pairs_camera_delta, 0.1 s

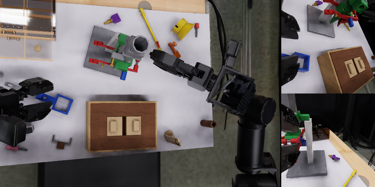R 40 -102 731, -87 -43 23, 17 16 97, 26. L -249 8 710, 49 -17 86, -20 93 30, 35. Camera 876, 30 -4 -95

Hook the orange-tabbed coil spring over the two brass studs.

R: position x=+0 y=+0 z=+0 rotation rx=+0.0 ry=+0.0 rz=+0.1 | L: position x=-16 y=+3 z=+1 rotation rx=+3.7 ry=-2.8 rz=+8.2 grip=+1
